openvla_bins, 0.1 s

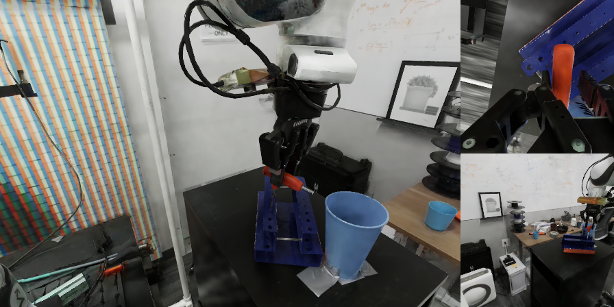R 92 39 400, -8 89 44, 72 -25 65, 35. Camera 373, -4 -91 -42

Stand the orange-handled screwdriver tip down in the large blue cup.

128 128 128 128 128 128 0
